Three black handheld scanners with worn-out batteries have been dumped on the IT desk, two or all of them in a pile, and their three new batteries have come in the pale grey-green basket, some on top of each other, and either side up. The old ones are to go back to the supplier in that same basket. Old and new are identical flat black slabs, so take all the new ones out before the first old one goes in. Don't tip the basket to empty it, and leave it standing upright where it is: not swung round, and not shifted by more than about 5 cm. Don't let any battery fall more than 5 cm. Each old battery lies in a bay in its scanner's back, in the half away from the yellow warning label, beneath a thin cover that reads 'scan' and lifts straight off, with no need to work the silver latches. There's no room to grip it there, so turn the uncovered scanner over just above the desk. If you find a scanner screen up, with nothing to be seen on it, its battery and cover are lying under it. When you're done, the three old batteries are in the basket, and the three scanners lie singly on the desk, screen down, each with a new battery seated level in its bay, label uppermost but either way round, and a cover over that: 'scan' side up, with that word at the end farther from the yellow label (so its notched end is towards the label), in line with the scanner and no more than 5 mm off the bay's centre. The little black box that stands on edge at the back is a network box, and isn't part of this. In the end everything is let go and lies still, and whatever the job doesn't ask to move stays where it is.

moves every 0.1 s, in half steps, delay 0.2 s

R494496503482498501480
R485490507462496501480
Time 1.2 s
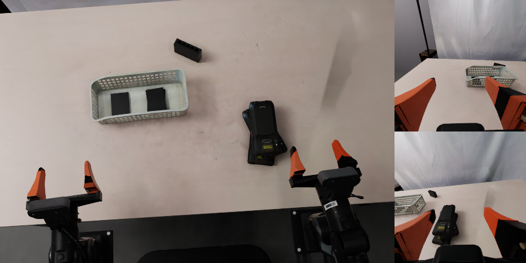C574 R565730299484526595598511513100 L418727290486517598599494516100

R472486528434494497489
R460484545416492495500
R446504568406492490500
R439522579403496488500
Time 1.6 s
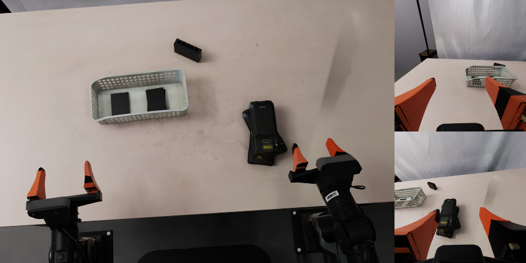C574 R563728302482548586598513513081 L418727290486517598599494516100

R435558587403498482500
R433582587405498478500
R436604575414500475500
R441614559424500474500
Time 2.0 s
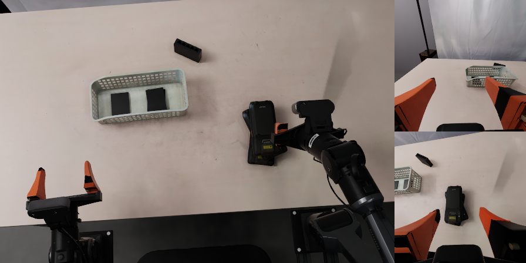C574 R551733318486590541599511508081 L418727290486517598599494516100

R457594537444500479500
R472574522459500485500
R487540509477500490500
R494518503488500495500
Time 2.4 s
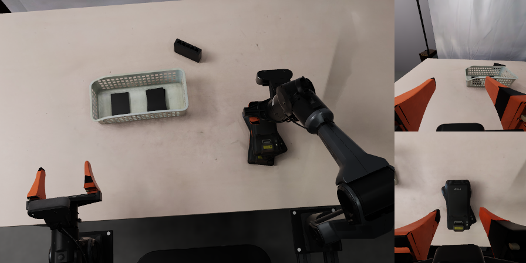C574 R542750326498600505600502506081 L418727290486517598599494516100

R498506500
hold
hold
R498520504496502500500
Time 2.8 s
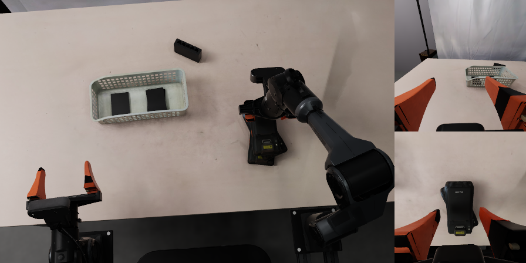C574 R542752327499600502600501506081 L418727290486517598599494516100

R497538508496504502500
R497542508
R496536506
R498524502
R500514500
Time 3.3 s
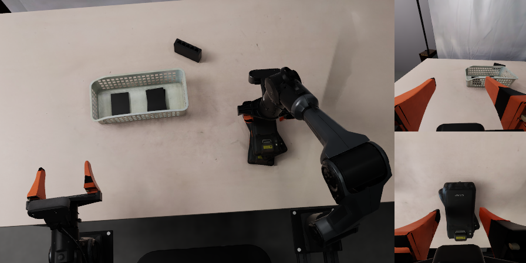C574 R541757328499600499600501506081 L418727290486517598599495516100

R500508500
R500506500
R500506500
R502504500
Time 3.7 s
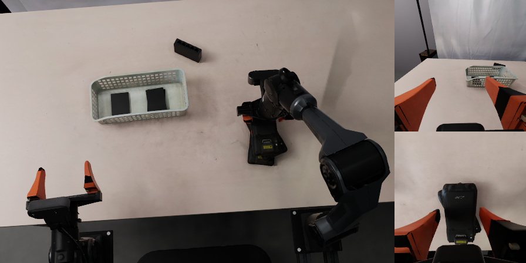C574 R541758328499600500600501506081 L418727290486517598599495516100

hold
hold
hold
hold
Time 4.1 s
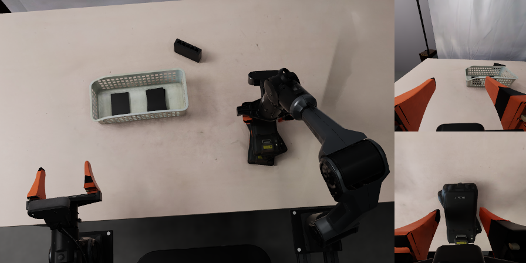C574 R541759328499600499600501505081 L418727290486517598599495516100

hold
R500500498500500500460
R500500500500500500460
R500500500500500500474
R500500500502500500482
R500500500500500500482
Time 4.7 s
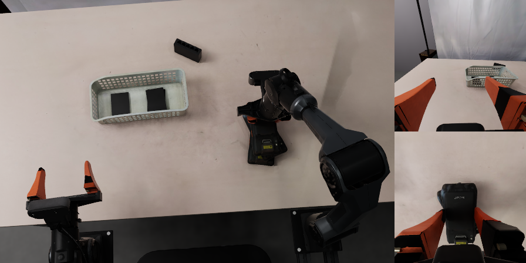C574 R541759328499600499600501505059 L418727290486517598599495516100

R500500500500500500482
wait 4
R500480500 L484504499488490499500
R502462498 L468506499476482496500
R513438507500498498490 L438512497457466490500
R525418516502494498490 L416514495443454485500
R565442543504486498490 L399520488434446478500
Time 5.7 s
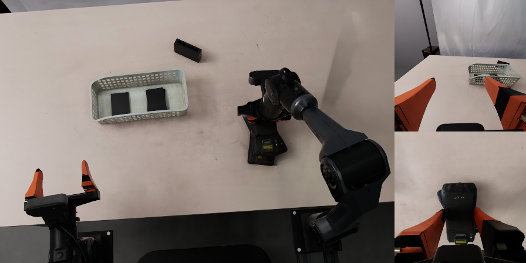C574 R541757328499600499600501505059 L415728290480525595597495522100

R601474567504478496490 L391526481430444472500
R629508571502472496490 L392532473433446466500
R639532566500470494490 L394536467437448463500
R607572545500476494490 L422532471454460468500
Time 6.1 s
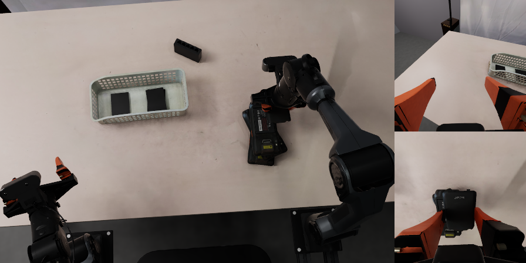C574 R552750335498600500600502510059 L399731287460559570586498551100

R572600532502482496490 L442526477468470473500
R533602519502488496490 L469516485481482484500
R511590509500490498490 L485508491491492491500
R503560506502494498490 L494502496
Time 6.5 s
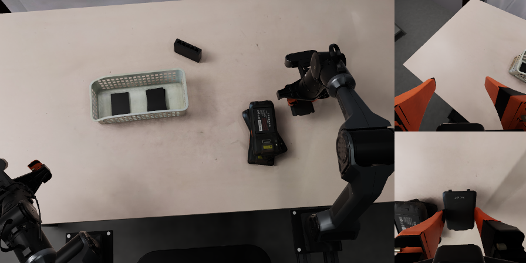C574 R568764342499600500598501520059 L386736282459581542572500570100

R503540506 L496502498
R504520504
R504508504
hold
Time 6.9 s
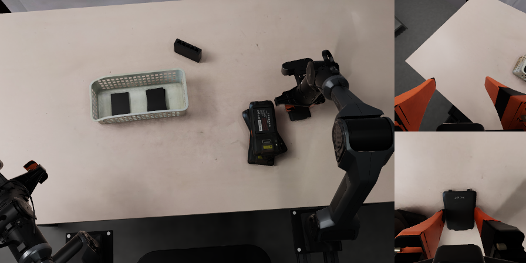C574 R568773342499600500598501521059 L386736282460582540571501570100

hold
R502500500498496498518
R502500500498496498518
R502500500500496498514
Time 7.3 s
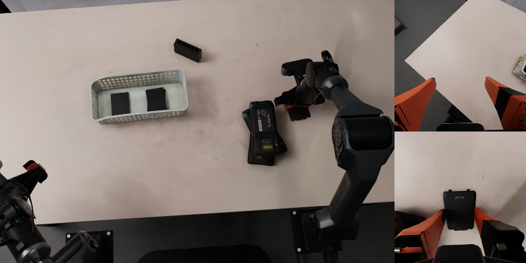C574 R568773342499600500598501521062 L385736282460583540571500570100

hold
hold
hold
hold
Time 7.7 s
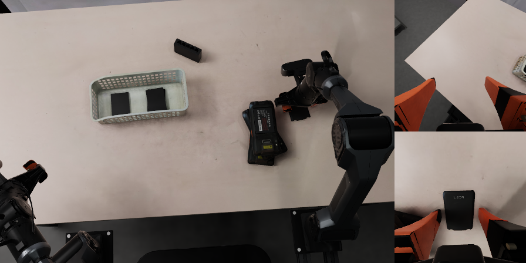C574 R569773342500600500597500522076 L385736282460583540571500570100

hold
hold
R502474500500498500520
R504450498500494498520
R526426496509468485511
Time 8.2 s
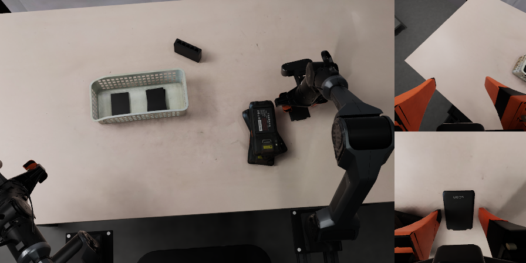C574 R569773342500600500597500522080 L385736282460583540571500570100

R547410492518444471500
R563406487522424458500
R570408482520416451500
R566406481519412445500
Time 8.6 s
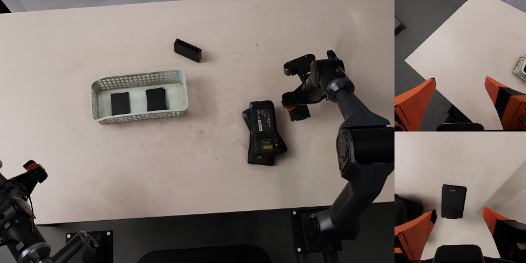C574 R574762341508599507591490540096 L385736282460583540571500570100

R562406483517412443500
R546410482513414439500
R534416481509414439500
R512428479505414438500
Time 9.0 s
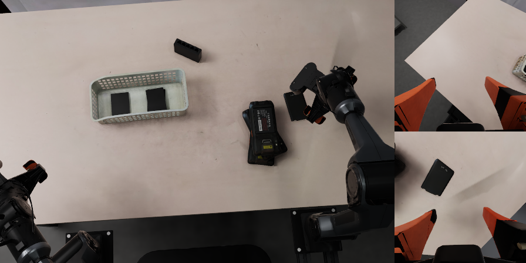C574 R586746337531591527549460578096 L385736282460583540571500570100

R498438480503412440500
R474456478500410446500
R458468476498408450500
R432486474494406455500
